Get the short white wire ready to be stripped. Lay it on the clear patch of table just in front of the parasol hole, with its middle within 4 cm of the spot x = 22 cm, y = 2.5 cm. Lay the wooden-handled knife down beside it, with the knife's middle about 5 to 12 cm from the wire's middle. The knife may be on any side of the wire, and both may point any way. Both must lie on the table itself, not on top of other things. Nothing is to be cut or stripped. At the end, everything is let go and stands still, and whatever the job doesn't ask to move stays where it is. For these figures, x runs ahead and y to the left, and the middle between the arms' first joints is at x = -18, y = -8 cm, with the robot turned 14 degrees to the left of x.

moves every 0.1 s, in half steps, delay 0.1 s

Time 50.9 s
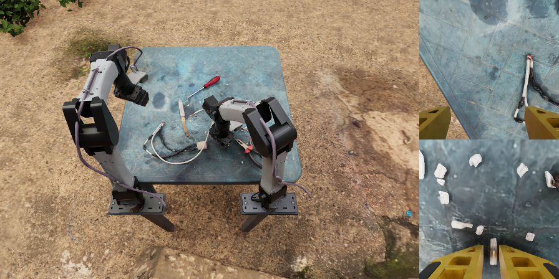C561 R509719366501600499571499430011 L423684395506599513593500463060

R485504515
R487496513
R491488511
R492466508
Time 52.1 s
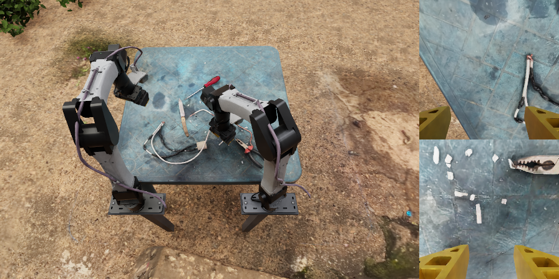C561 R510704363505600493571492430038 L423684395506599513593500463060

R542416502512498507517
R528436506512498507508
R511454511512496507500
R503468514510496505500
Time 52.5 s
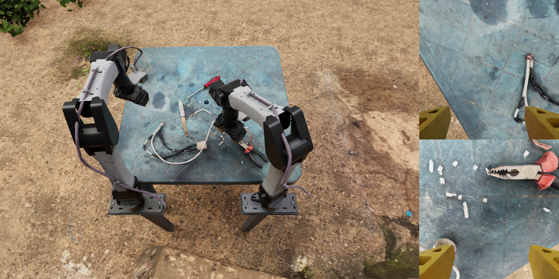C561 R516696362503600495571494429059 L423684395506599513593500463060

R503472512508498506500
R503472512508498506500
R503472512508498506500
R501474512508498504500
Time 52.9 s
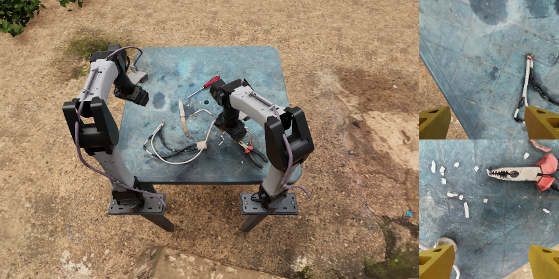C561 R516695362503600496571495430059 L423684395506599513593500463060

R499480510506498504500
R498490506
R500496502
hold
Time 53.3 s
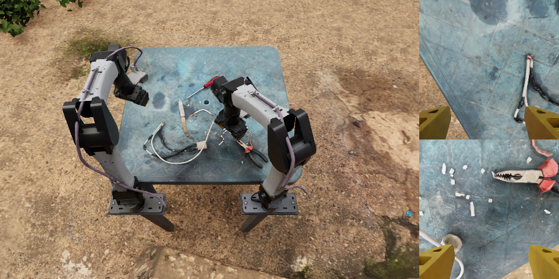C561 R516692363501600499572498430059 L423684395506599513593500463060

hold
hold
hold
hold
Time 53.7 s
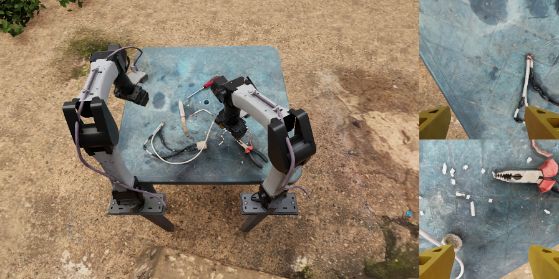C561 R516692363501600499572498431059 L423684395506599513593500463060

hold
hold
hold
hold
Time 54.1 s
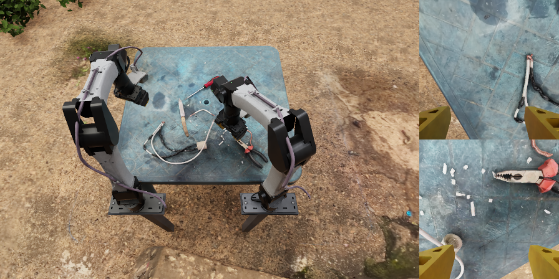C561 R516692363501600499572499431059 L423684395506599513593500463060

hold
hold
hold
hold
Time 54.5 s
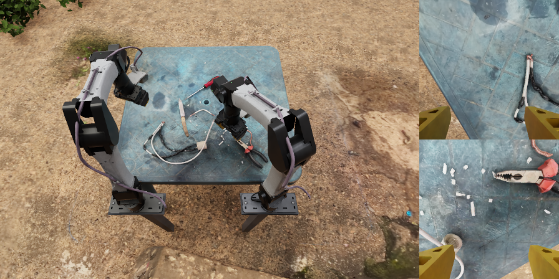C561 R516692363501600499572499431059 L423684395506599513593500463060

done
